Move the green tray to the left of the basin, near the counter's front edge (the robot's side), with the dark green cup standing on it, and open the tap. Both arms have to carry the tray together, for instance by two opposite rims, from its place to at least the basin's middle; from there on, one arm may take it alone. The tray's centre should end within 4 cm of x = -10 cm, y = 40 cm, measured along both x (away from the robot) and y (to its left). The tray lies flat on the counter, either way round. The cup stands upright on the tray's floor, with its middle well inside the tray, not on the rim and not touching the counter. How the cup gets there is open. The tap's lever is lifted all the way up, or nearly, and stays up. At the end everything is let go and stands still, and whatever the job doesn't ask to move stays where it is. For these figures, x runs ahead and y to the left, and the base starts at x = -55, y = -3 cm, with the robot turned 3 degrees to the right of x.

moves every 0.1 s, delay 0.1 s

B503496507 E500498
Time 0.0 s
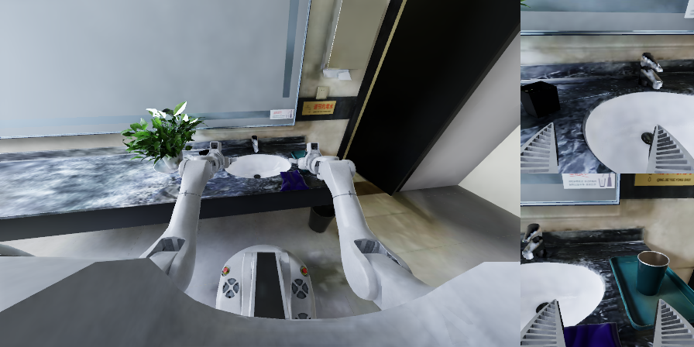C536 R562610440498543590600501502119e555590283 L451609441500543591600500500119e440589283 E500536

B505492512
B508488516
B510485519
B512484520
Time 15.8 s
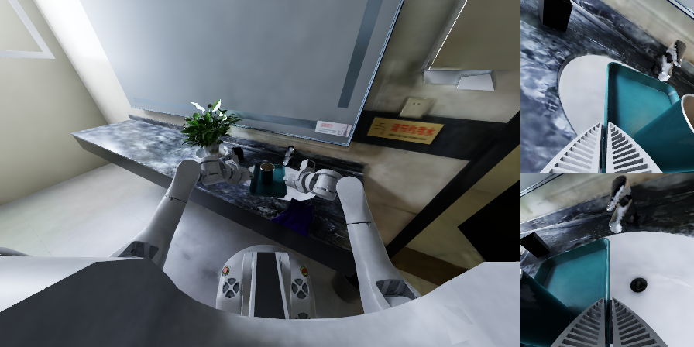C536 R530624410475558578590543497006e558596268 L485622412530563572591458499005e422586279 E500536

R453500532500485500495 L455504503500486500496
R451500532501484499529 L455504501500485500496
R449499533501483499529 L455504500500483500496e515513484
R450499532501482499522 L456505497499482500496e522516483
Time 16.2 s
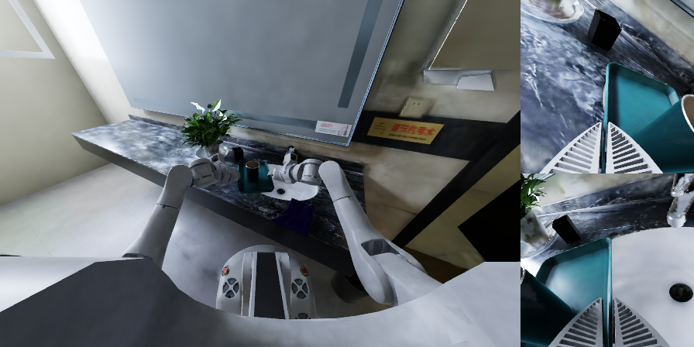C536 R508625421457558569588543519030e560588286 L466623414514563577589458518004e423589273 E500536

R454497533501482499500 L455506494499481499496
R459486529501481499500 L456506491500480499496
R464474527501481499500 L454507490500479500496
R498471528502494502500 L456508489500478500496e535513487
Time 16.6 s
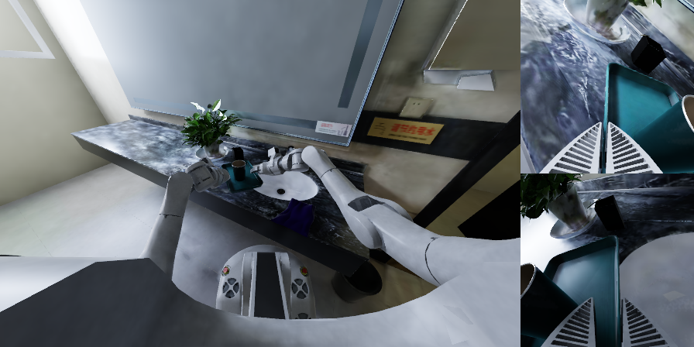C536 R487623429439558553579544543033e561576302 L447625411492563577580458542004e432594268 E500536

R527473529502506505500 L456508488500478500496e542512490
R542488519500517513500 L464509489499479498496
R546497513499525520500 L463509492500479498496
R547509505498527523500 L462508499500481499496e529500509
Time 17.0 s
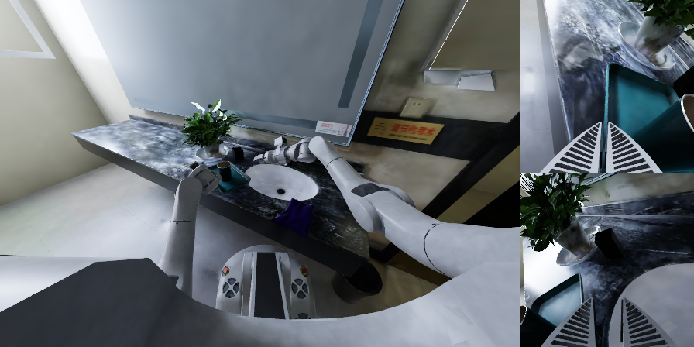C536 R502610441442545568577557528033e562575303 L430628408470563572564458564004e444597266 E500536

R542511502497527524500 L464507503500483500496e528497515
R542510504497527524500 L475505510500487499496
R541508505498527524500 L476504514500489499496
R539508507498528524500 L475503515500491500496
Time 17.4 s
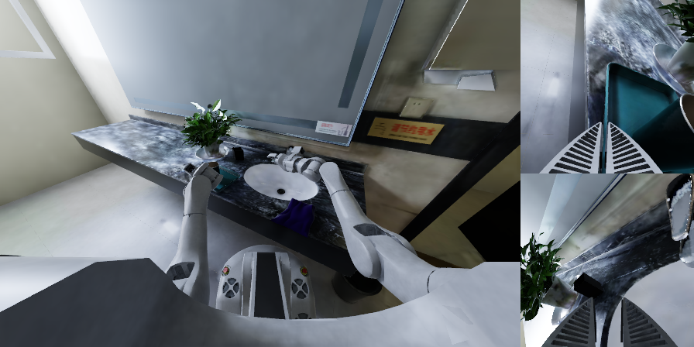C536 R522610444459529587559581501033e555586288 L417631411456563564550458576005e451595272 E500536

R537507507498528524500 L477504515500493500496e507492521
R531506507498528525500 L481505514500495500496e507492518
R527506508498528525500 L489505514500497500496
R517507507498525523500 L492506511
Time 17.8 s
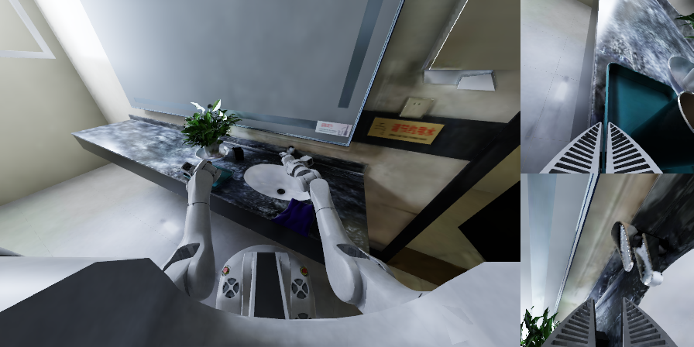C536 R537610449489520597525595483033e541586281 L410634416452564560543458580005e452592279 E500536

R512506507499522520500e473484504 L490506508500498501496
R505502507500515514500e488489507 L492505504
R504502506499509508500 L494503502
R501501504499504503500 L496502500
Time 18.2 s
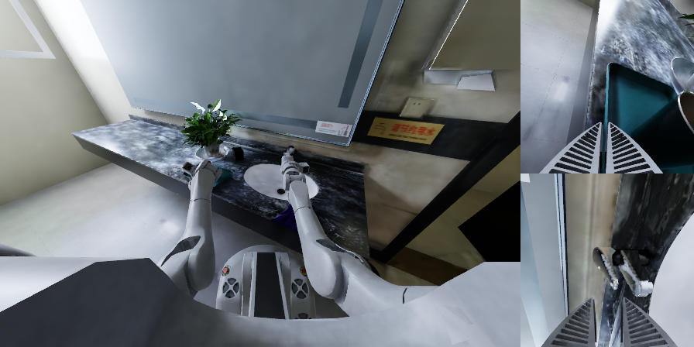C536 R541612451507521598500598479033e532582282 L408635419451563560542457580005e451591282 E500536

R499500502 L496501499
L496501498
R500502499 L497501498
R500502499 L497501498
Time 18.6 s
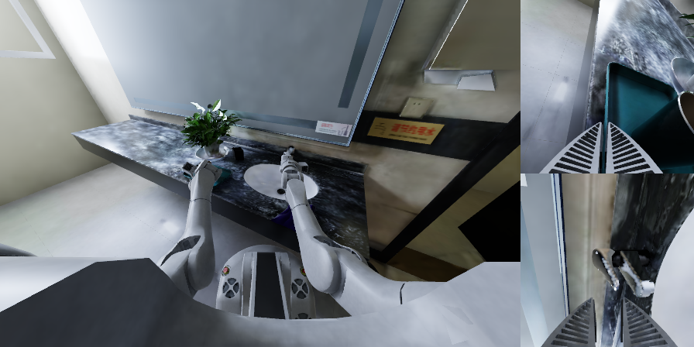C536 R540612452507521597498598479033e531580283 L407636419451563560542458580004e451591282 E500536

L498501499
hold
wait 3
R504503502 L500500500500500500522
R507505504 L500500500500500500522
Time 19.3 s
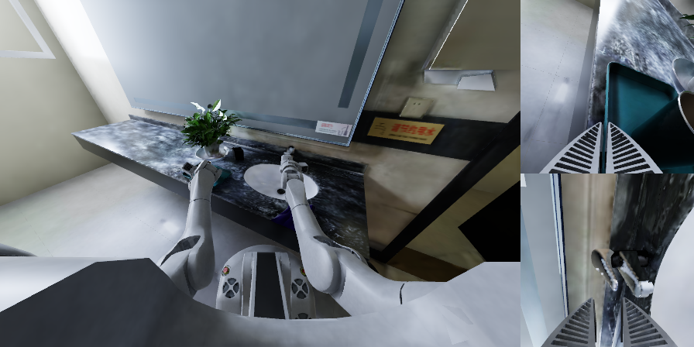C536 R541613451507522597499598479033e532580284 L407636419450563559542458580008e451591282 E500536

R512505516 L500498499500500500517
R513504526e521493528 L500497498
R511499527e521492528 L502490493
R517497523 L504485489500501500500
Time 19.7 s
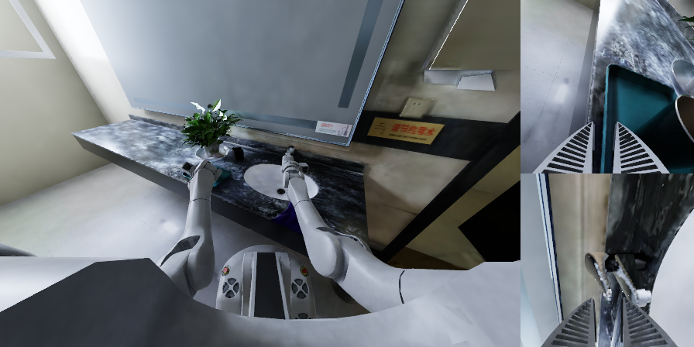C536 R545616459507522597498598478033e536578290 L406634418449563559542458580024e451592281 E500536

R510492515 L509477485500506499500
R506488509 L510472481500510499500
R503486505 L507469478499512500500e505508481
R501482503 L507469478499513501500e506506485
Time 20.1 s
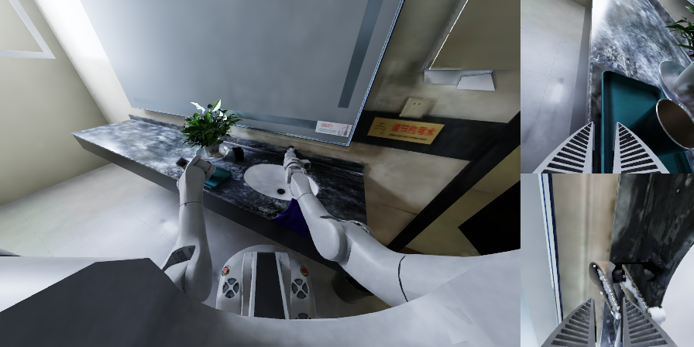C536 R547614462508522597499597478034e539576294 L408623411456563564550458575024e451594276 E500536

R501478503e509506498 L511474485500512500500
R499479502e510507498 L509481488500509500500
R507486502 L504489492500505500500
R505487502 L503493495500503500500e509499501
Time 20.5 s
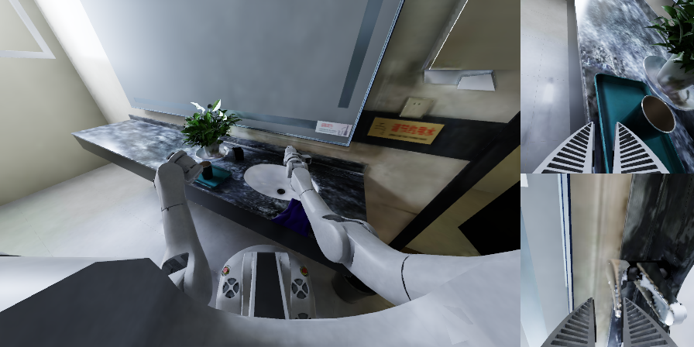C536 R548607463507522597499598478034e541577294 L411615406465563569559458569024e452595272 E500536

R501489501 L502497497e511499502
R501489501 L506497501
R500493501e507504500 L504498502
R499496500e508504499 L502498501
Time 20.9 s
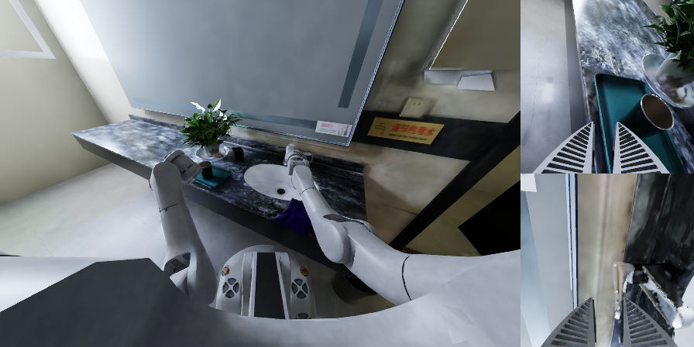C536 R547604463507522597498598478035e541578294 L411615405465563569560458568024e454595272 E500536

R503501500 L502498501
R502507500 L502498501
R497508493 Le507499502
R494508487 Le507499502
